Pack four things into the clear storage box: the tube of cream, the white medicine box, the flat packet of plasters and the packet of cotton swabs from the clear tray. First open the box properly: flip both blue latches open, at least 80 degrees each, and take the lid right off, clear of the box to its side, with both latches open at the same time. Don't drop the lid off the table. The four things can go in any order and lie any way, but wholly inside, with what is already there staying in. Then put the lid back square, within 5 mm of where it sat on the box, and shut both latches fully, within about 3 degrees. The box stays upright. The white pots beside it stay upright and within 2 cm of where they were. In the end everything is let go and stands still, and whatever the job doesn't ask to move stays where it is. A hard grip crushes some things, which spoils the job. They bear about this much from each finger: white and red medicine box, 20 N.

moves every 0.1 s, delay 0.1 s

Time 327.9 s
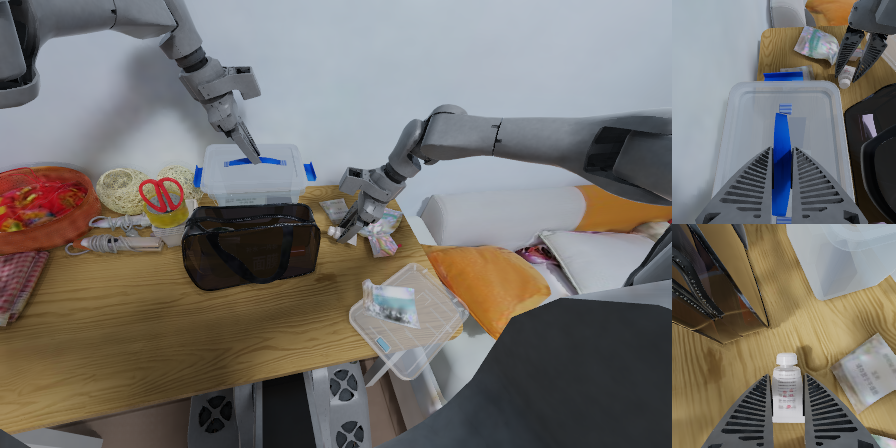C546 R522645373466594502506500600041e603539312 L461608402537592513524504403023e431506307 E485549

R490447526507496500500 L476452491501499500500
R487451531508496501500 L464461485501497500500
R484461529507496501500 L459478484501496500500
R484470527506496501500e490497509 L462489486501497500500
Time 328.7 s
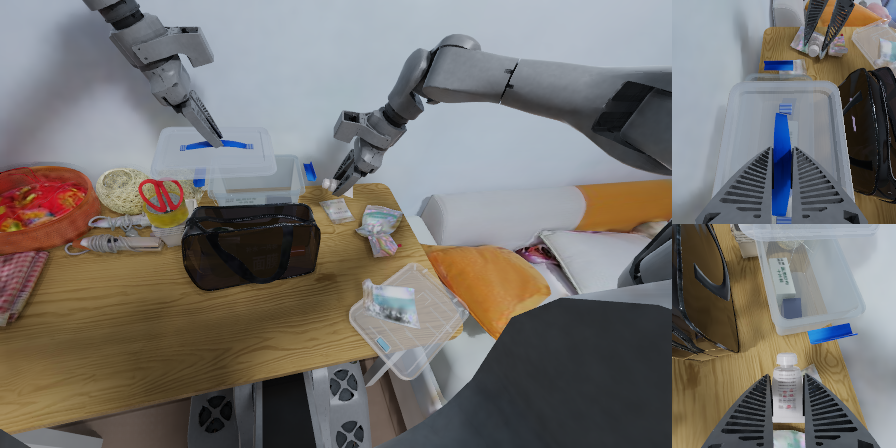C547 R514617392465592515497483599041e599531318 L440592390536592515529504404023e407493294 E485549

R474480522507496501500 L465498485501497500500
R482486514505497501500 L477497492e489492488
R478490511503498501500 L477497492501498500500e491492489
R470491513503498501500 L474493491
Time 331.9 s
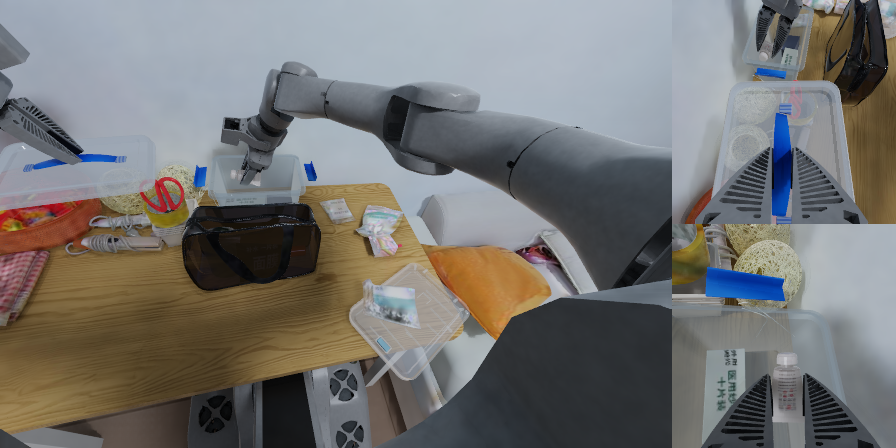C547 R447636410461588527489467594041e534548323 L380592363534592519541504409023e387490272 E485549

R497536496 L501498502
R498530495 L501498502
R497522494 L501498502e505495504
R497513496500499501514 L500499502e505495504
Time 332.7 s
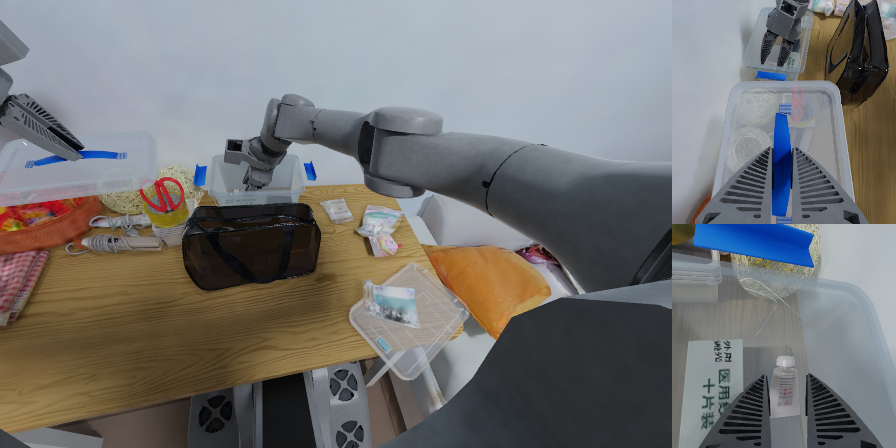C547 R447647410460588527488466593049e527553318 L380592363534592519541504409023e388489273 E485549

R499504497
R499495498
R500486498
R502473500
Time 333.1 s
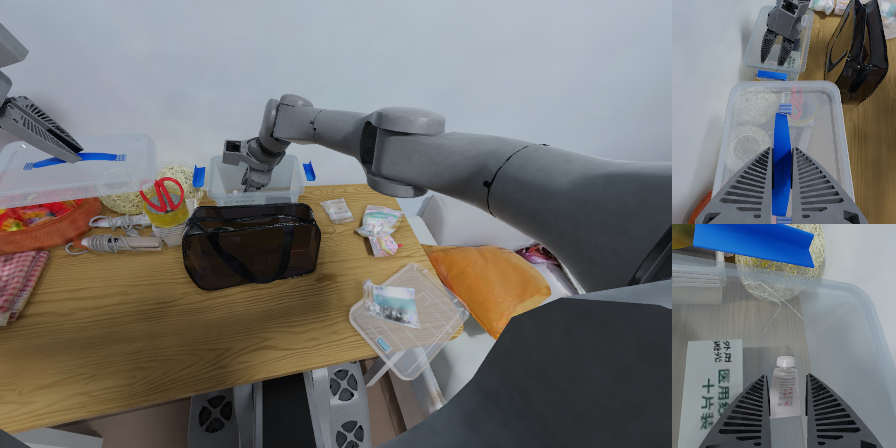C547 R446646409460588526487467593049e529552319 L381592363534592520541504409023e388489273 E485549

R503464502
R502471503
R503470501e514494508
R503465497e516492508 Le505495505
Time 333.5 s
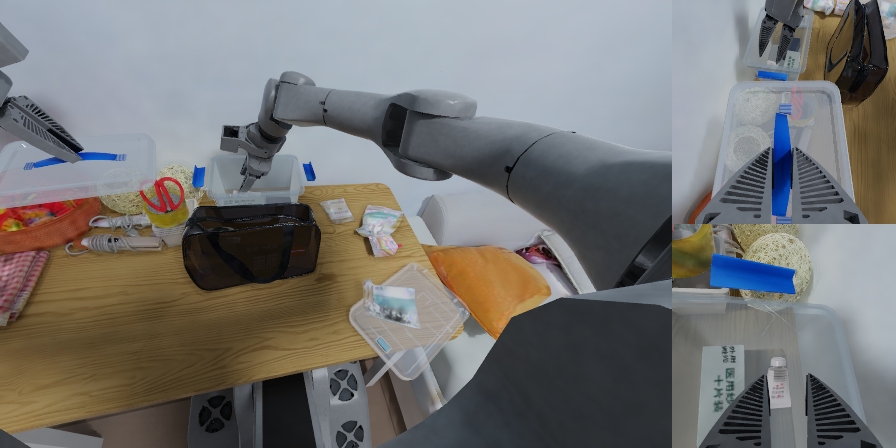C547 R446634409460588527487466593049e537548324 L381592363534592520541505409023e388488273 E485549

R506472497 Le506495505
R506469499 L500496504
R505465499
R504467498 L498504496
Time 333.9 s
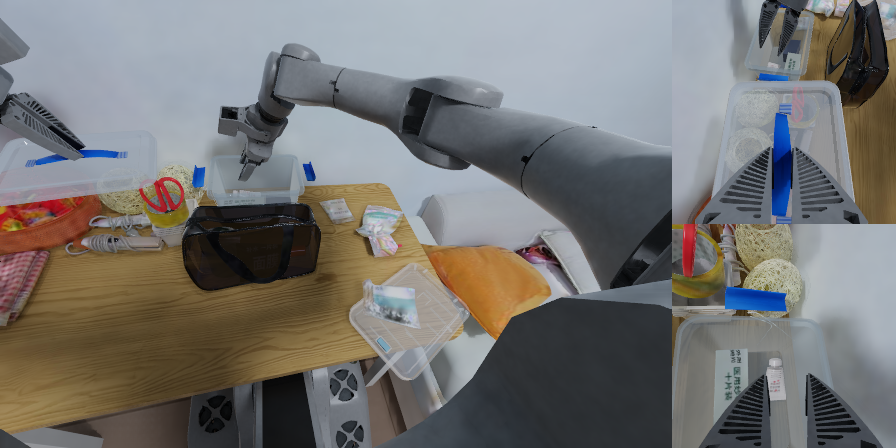C547 R448621407461588526487466593049e542544327 L381591364534592520540505409023e390487274 E485549

R502480500 L498502497
R501483499
R502483498
R502482499 Le505496505
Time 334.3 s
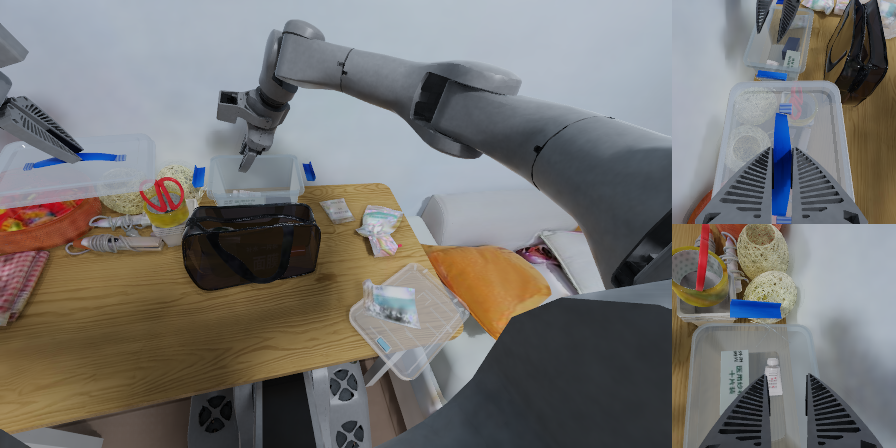C547 R449615406461588527487466593049e545541329 L381592363534592520541504409023e390487274 E485549

R501485499 Le506496505
R500487499 L501496503
R500489499 L500501500
R500491499 L498503498
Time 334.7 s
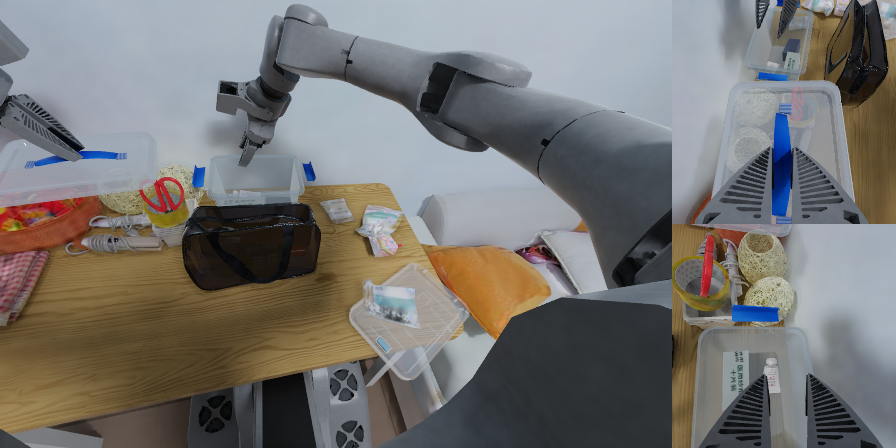C547 R450610406461588527487466593049e546539330 L381591364534592520540505409023e391487275 E485549

R500492498 L498502499
R500491498
R500491499
R500492499
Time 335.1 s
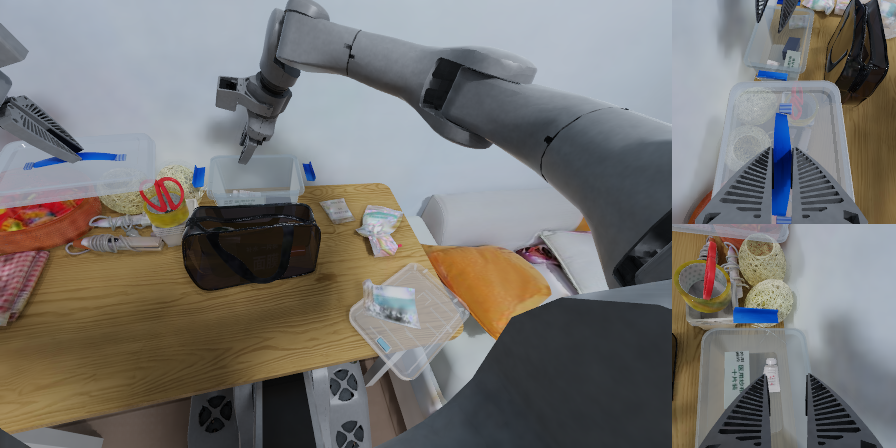C547 R450608406461588527487466593049e547538330 L381592363534592520541504409023e391487276 E485549

R500495499 Le504497504
R500497499 Le504497503
R499497499 L501497502
R499497499
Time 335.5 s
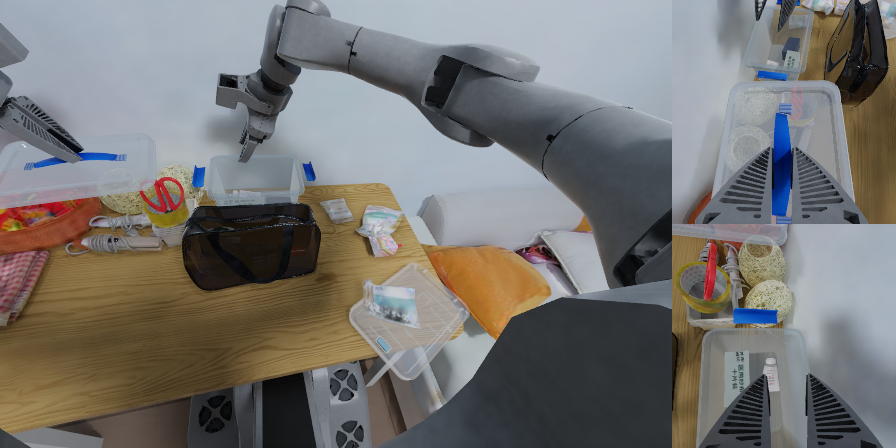C547 R450607406461588527487466593049e547537330 L381591364534592520541505409023e392486276 E485549

R499497499 L499502498
L498502498
hold
hold
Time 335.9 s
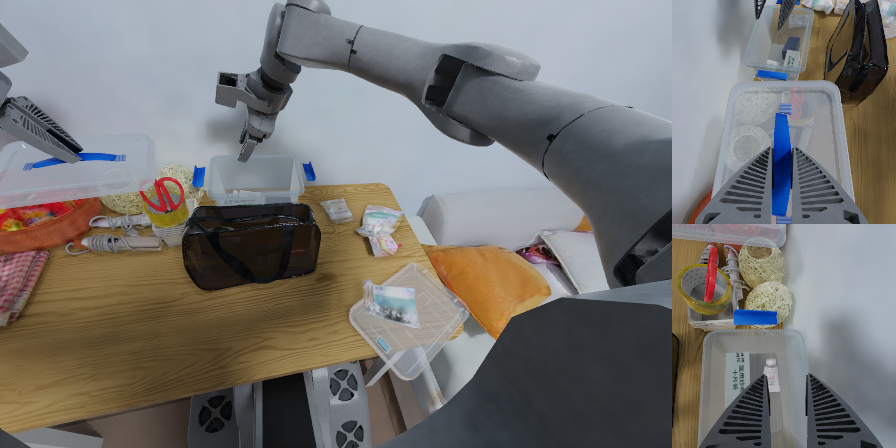C547 R450607405460588527488466593049e547537330 L380592363534592520541505409023e392486276 E485549

hold
hold
R515500499499499499512
R530501497498499497512
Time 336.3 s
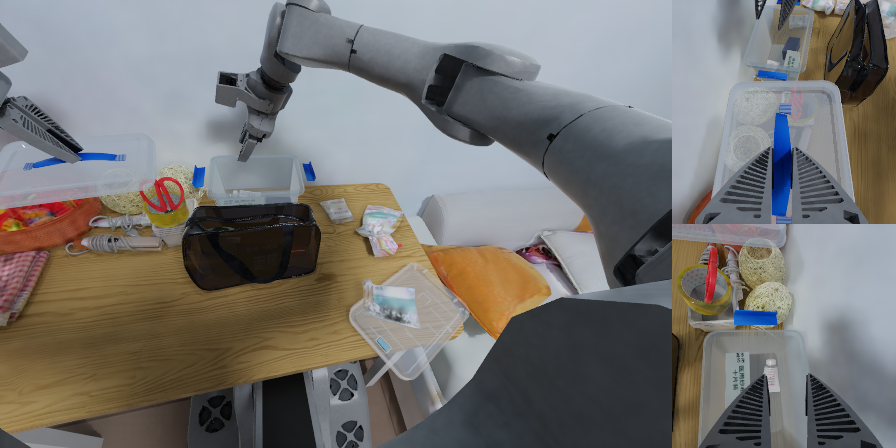C547 R451606405460588526487467593052e548537330 L380592363534592520541505409023e392486276 E485549

R538502499498500496507
R538502499498500496500
R539502499498500496500
R538501498498500497500
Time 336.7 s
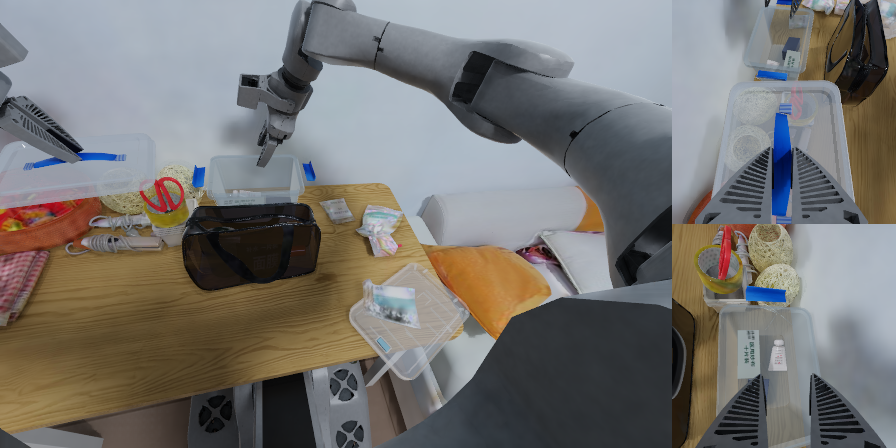C547 R464607403465591523485471594060e558535331 L380592363534592520541505409023e392486276 E485549

R538501498498500497500
R539502498498500496500
R537502498499499496500
R536501499499499496500
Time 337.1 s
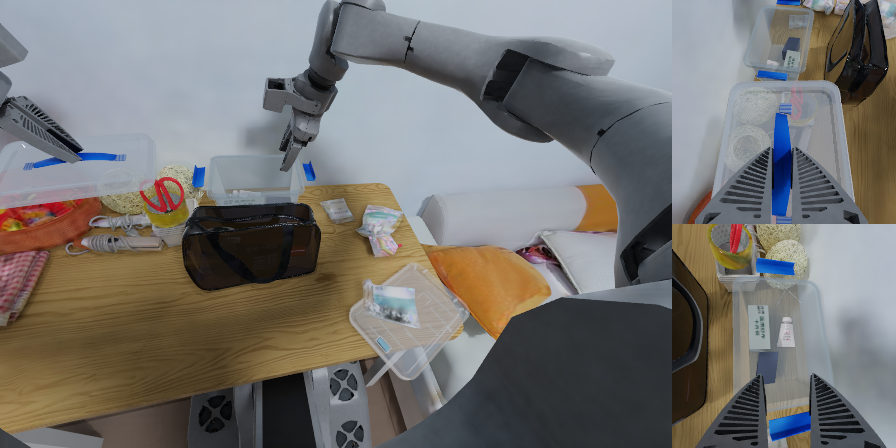C547 R481607401469593519484475596060e569533331 L380592363534592520541505409023e392486276 E485549

R538501500499499496500
R537500500499499496500
R538501499499500496500
R538501499499500496500
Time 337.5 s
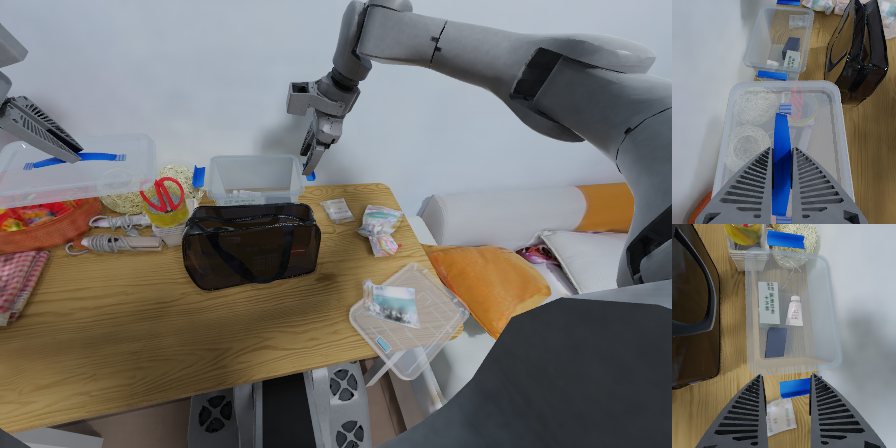C547 R496608400474595516483479596060e577530329 L380592363534592520541505409023e392486276 E485549

R538501498499499496500
R536503495499499496500
R536505493498499496500
R536506492498499496500e520489492
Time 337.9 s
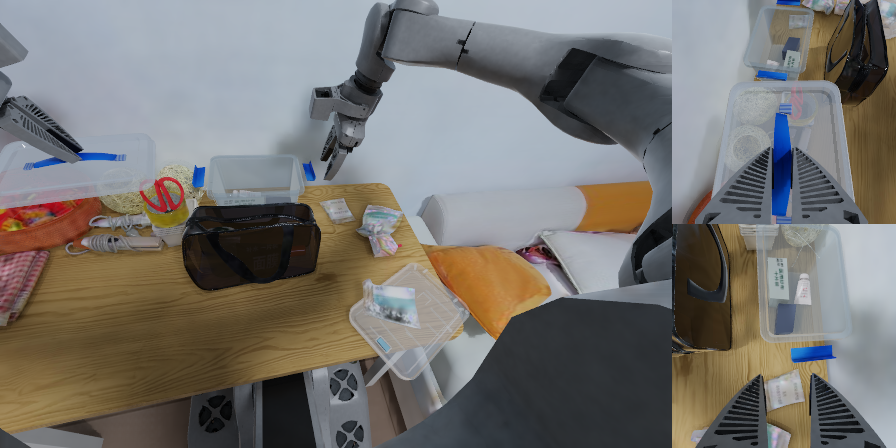C547 R510609397479597513481483597060e586528326 L380592363534592520541505409023e392486276 E485549

R534508489498499496500e520488492
R530505488499499496500
R529507486499499496500
R530511483498499496500
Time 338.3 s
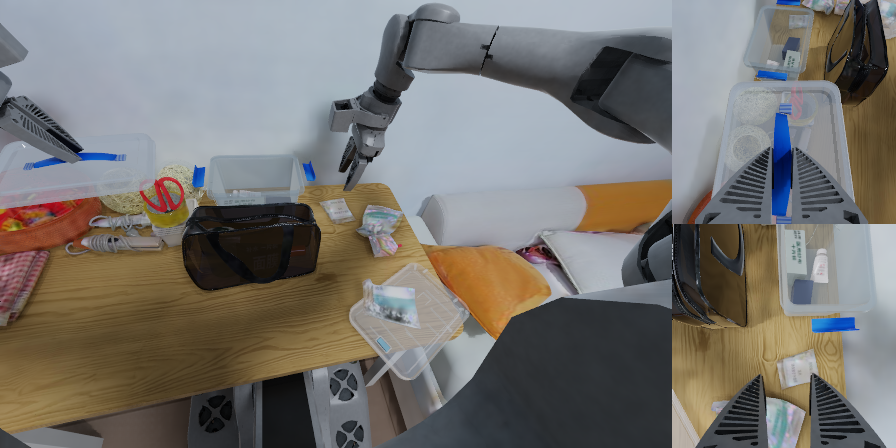C547 R522612392484598510480487597060e592526323 L380592363534592520541505409023e392486276 E485549

R531513482498500496500
R530513482498500495500
R530513482498500495500e515492490
R530512481498499496500e515491489
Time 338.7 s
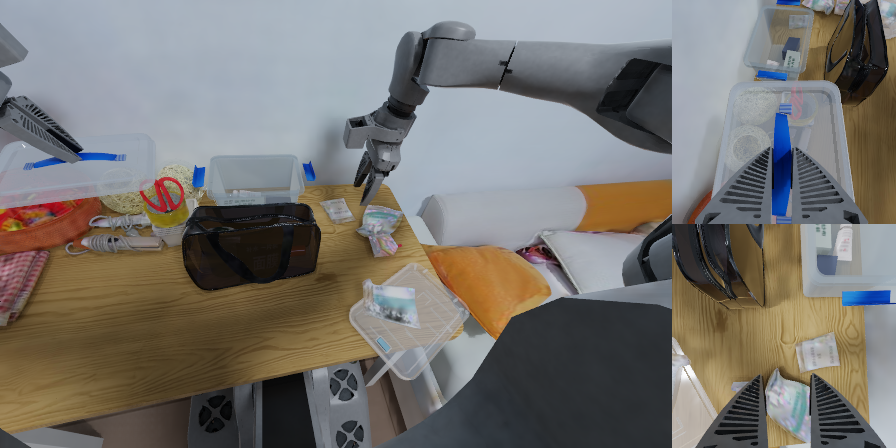C547 R534618383490599506479493597060e599526319 L380592363534592520541505409023e392486276 E485549

R526507485499499497500
R525512484498499496500
R527516482497499495500
R526517482497499495500
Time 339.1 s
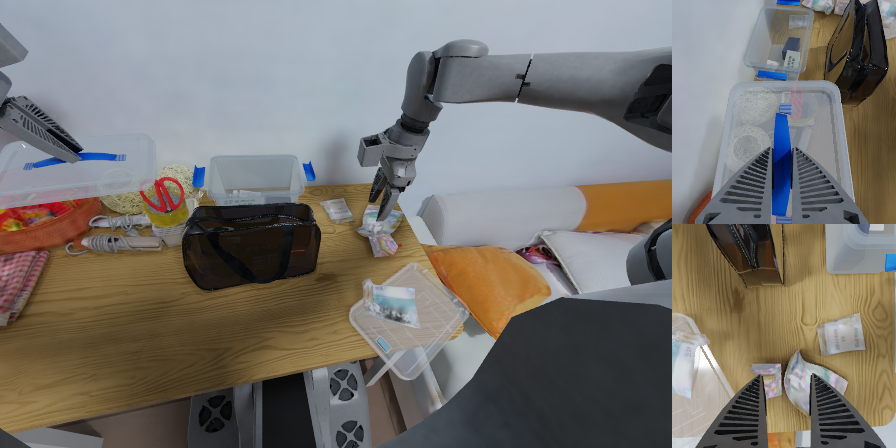C547 R546623374497600501478498597060e605524314 L380592363534592520541505409023e392486276 E485549

R520522487499499497500
R513525492e506502494
R510526492e504501496
R503511498
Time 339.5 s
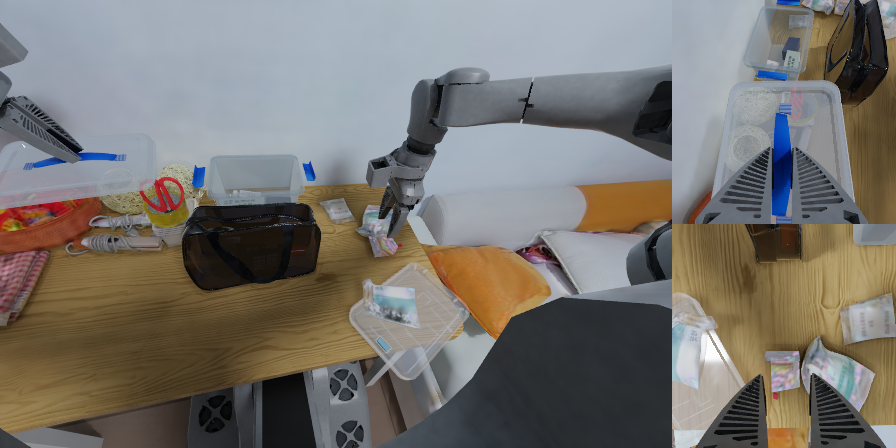C547 R552632370500600500478500597060e607526312 L380592363534592520541505409023e392486276 E485549

R500510500
R500514500
R501516497
R500515496
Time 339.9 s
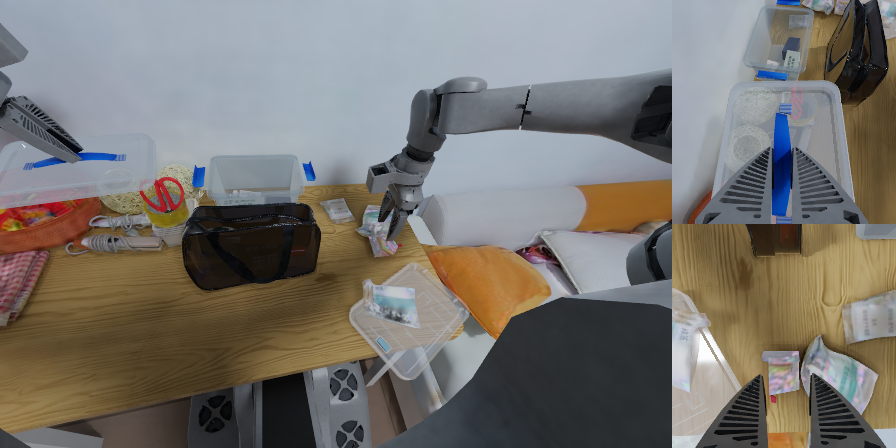C547 R553636371500600501478499597060e607526311 L380592363534592520541505409023e392486276 E485549

R500513497
R500511497
R500510497
R500510497e497498503
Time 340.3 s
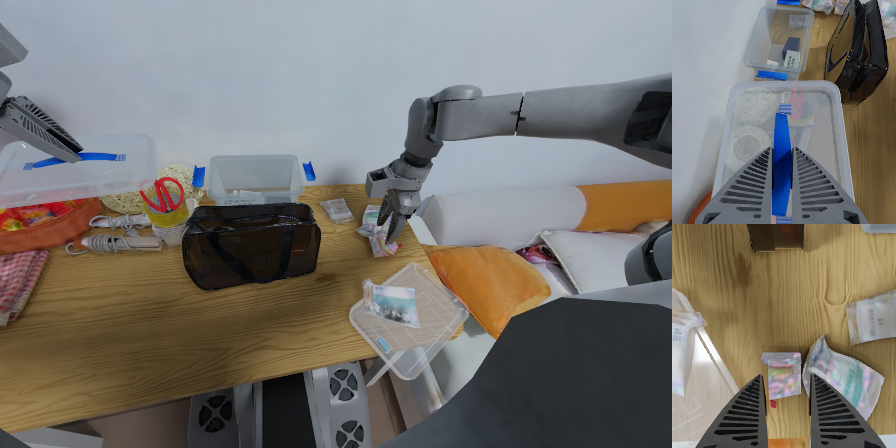C547 R553638371500600501478499597060e607527312 L380592363534592520541505409023e392486276 E485549

R500510497e497498503
R498504503
R498503502
R499503500
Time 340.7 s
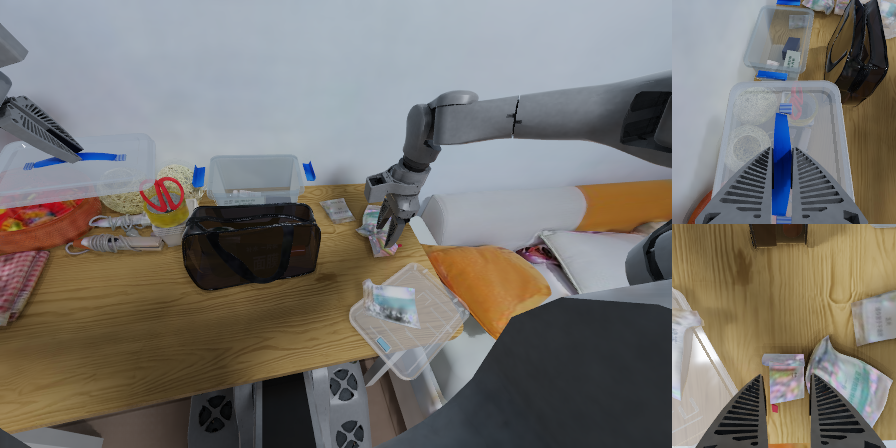C547 R553641370500600500478500597060e606527312 L380592363534592520541505409023e392486276 E485549

R499503499
R499503499
R500503499
R500502498
R501502499
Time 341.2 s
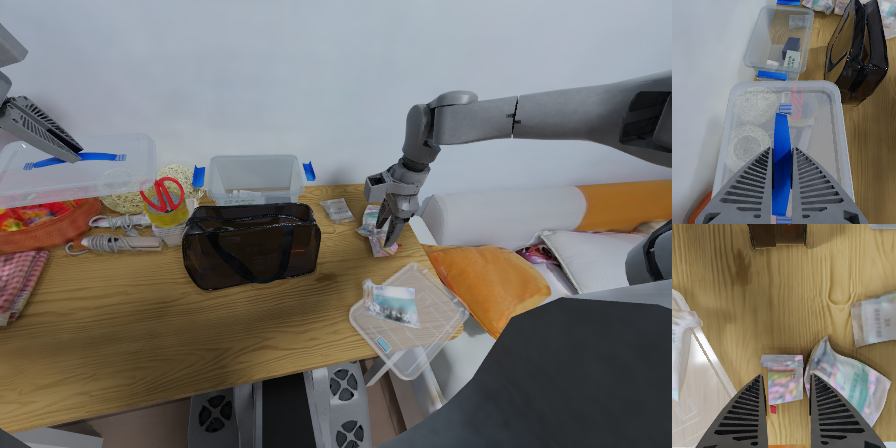C547 R552641370500600501477499597060e606527312 L380592363534592520541505409023e392486276 E485549

hold
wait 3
R501501500
R503503500
R505504500500501499500
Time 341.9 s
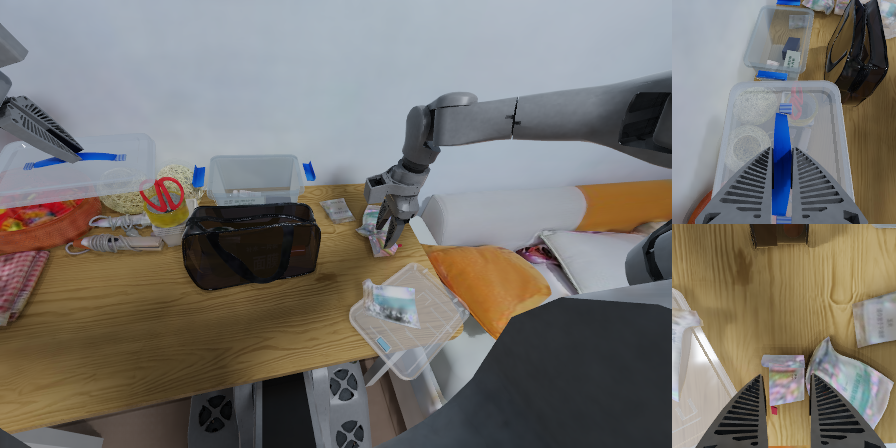C547 R553642370500600500477500597060e606527312 L380592363534592520541505409023e392486276 E485549

R505504500
R504503500
R503503501
R503505501
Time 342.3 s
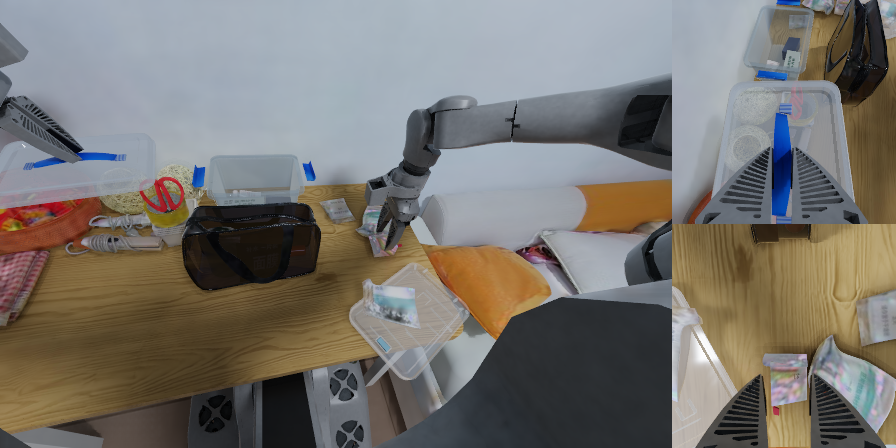C547 R554643369500600500477500597060e606528312 L380592363534592520541505409023e392486276 E485549

R503504501
R501504501
R501505501
R500504501
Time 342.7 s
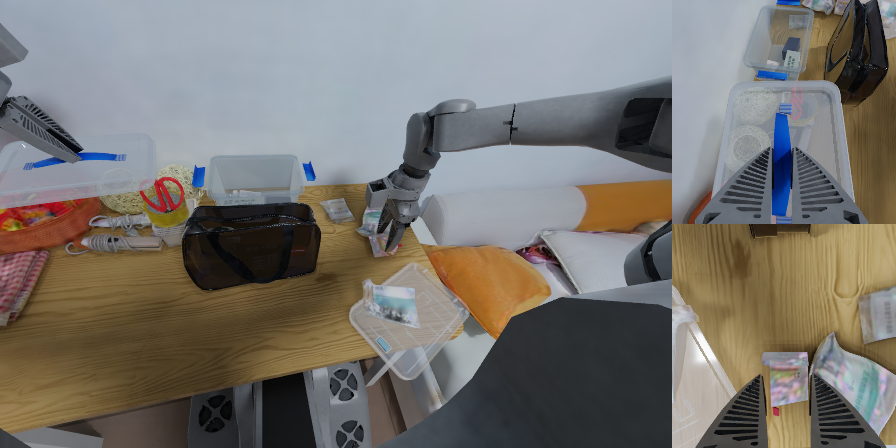C547 R554645370500600500478500598060e606528312 L380592363534592520541505409023e392486276 E485549

R500504500
R499504500
R499505500
R499505501
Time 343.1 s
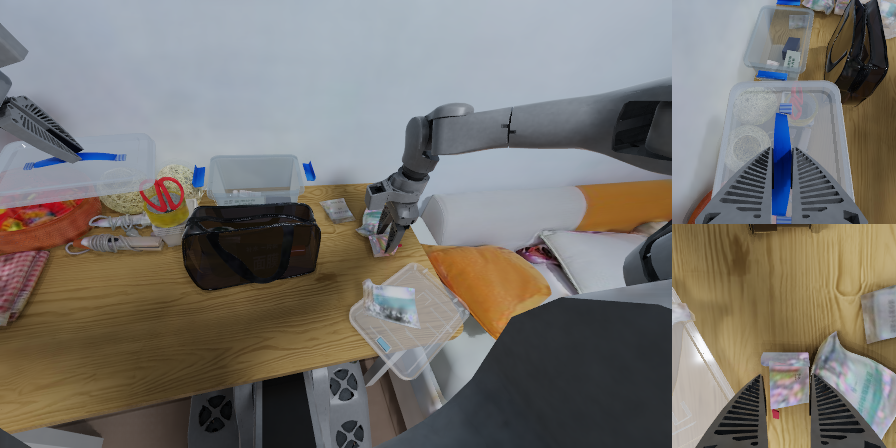C547 R555647370501600500478500598060e606529312 L380592363534592520541505409023e392486276 E485549

R499505500
R499503500500500501495
R498501500499500501495
R499500500500500500495
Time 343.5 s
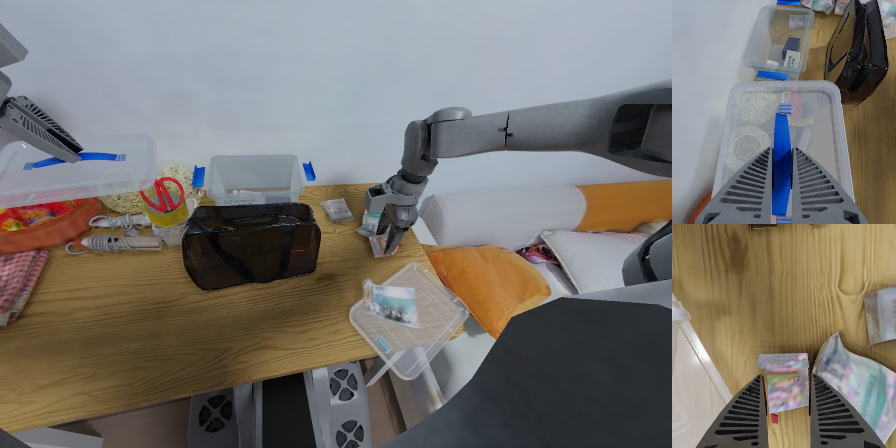C547 R555649370500600500478500598055e606530312 L380592363534592520541505409023e392486276 E485549

R499499500500500500495
R499499500500500500495
R500499501500501500495
R500499501500501500495
